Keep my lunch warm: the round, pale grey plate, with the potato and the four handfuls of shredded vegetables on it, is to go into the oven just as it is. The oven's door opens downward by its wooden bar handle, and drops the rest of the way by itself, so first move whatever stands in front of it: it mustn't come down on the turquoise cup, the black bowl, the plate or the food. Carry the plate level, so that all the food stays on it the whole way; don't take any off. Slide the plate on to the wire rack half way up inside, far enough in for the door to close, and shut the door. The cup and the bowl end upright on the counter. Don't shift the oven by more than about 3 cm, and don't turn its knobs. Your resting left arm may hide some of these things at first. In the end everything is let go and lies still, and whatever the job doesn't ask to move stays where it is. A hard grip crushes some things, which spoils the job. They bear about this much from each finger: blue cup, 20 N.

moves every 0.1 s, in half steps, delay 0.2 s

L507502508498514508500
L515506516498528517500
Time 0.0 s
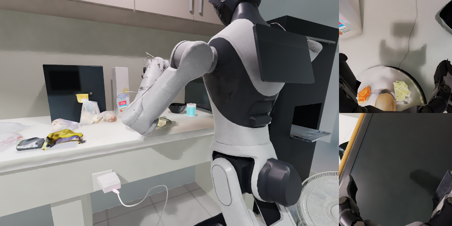C513 R604471573447558562577501564121e693470490 L475530508477558578596502527120e476540397

L515508520498534519491e467466477
L516512519498534519491e462460477
L511510519497532521489
L516510519497534521494
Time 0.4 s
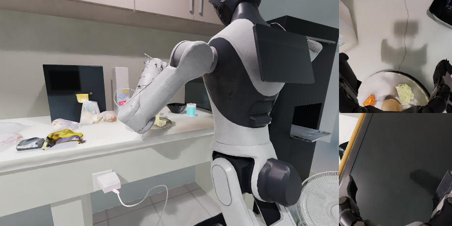C513 R604471573447558562577501564121e693470490 L479531512488556582599515504113e473536395

L515508520498534519492
L514508518498534519495
L513508519498532519492
L515508520498532519494
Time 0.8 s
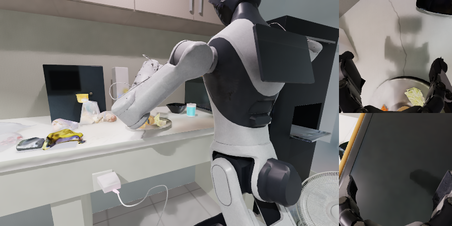C513 R604471573447558562577501564121e693470490 L483532515501557582594529479104e468531395

L516508521498534519492
L515506520499534520494
L515506520499534520492
L513508519498532519495
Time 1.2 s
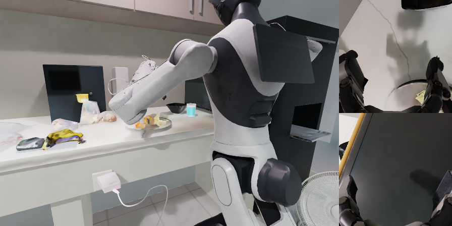C513 R604471573447558562577501564121e693470490 L486534519513559580581540457095e466528398

L512506521498532519492
L514506522499534520495
L516504523499534520492
L516506521498534519494e481468535
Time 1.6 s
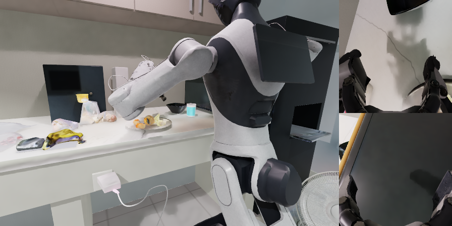C513 R604471573447558562577501564121e693470490 L489536523524563574561550438087e463525404

L516504521499534520492e479462534
L510506520499532521494
L514506522497532521492
L517504524498534519494e467416535
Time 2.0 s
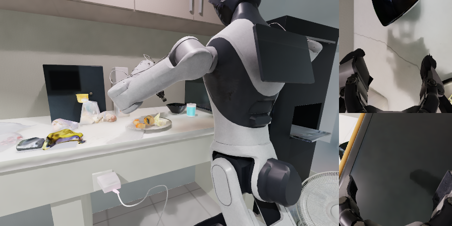C513 R604471573447558562577501564121e693470490 L493538526532568567536556426078e460518411

L510506520499534521492e463394531
L505508518498532523494
L508508520498534523492
L510506520499534521494
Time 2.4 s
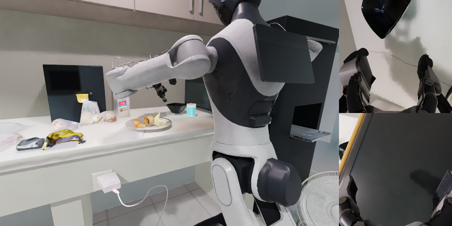C513 R604471573447558562577501564121e693470490 L497539530538573557509558419069e456505419

L510504520499534521492
L513504519497534521495e511440552
L510504520498530519492
L508504520498524517494
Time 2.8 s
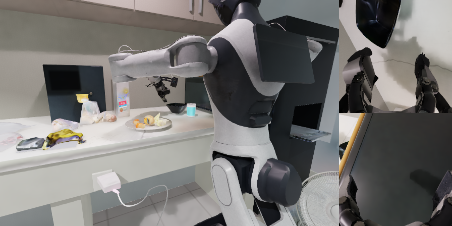C513 R604471573447558562577501564121e693470490 L500541534541579546480557420060e456492428

L508504515500520513500
L506500510501512507500e508458520
L504502506499510506495e509452518
L498502508499514511495
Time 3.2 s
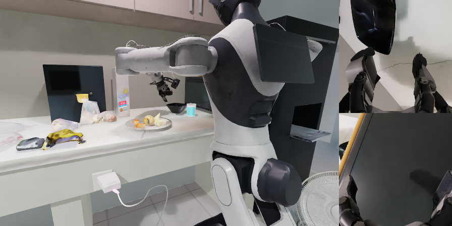C513 R604471573447558562577501564121e693470490 L502542537540582540464554424055e459485435

L504502511499516511500
L506502512499516511500
L505502507499510506500e516466519
L500500504e509472509
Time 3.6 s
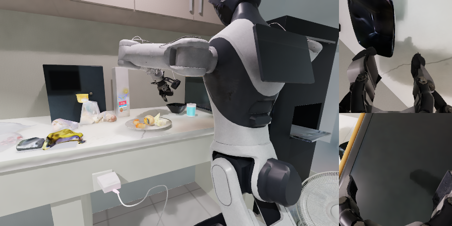C513 R604471573447558562577501564121e693470490 L503542538538585535452551428051e461479439

L493500501
hold
hold
hold
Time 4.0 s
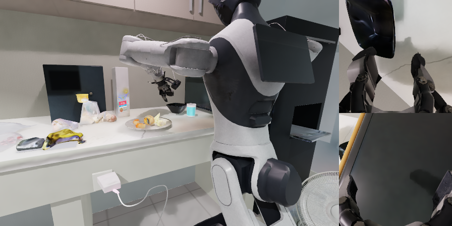C513 R604471573447558562577501564121e693470490 L503542539538586534451550429051e463476441

L512526512500502500491
L523552522500502500491
L524564520499500502494
L522562519499500502493
L525560521498500499493e524514534
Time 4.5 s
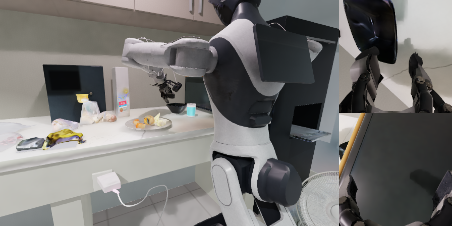C513 R604471573447558562577501564121e693470490 L506550542538586535450550429043e465479445

L524558520498500499490e526514534
L516552517499500502493
L510532511
L504516502498500499468
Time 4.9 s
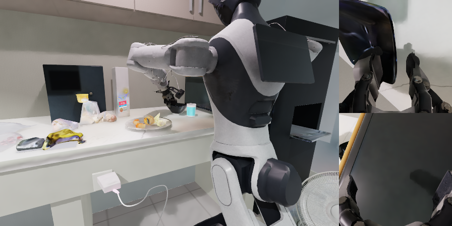C513 R604471573447558562577501564121e693470490 L510560547538586535450550429032e469482450

L498504499500500500469
L500500500500500500481
hold
L498500499500500500495
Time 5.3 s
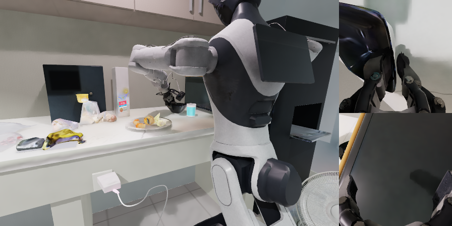C513 R604471573447558562577501564121e693470490 L511562547538586534450550429005e470483451

L498500499500500500495
L495482497
L489466495
L484452497
L487450496
L492468498e498472495
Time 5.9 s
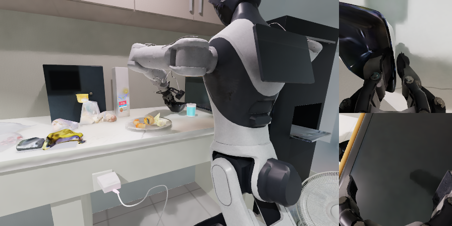C513 R604471573447558562577501564121e693470490 L509557546538586534450550429005e469481450

L499486502e503482499
hold
hold
hold
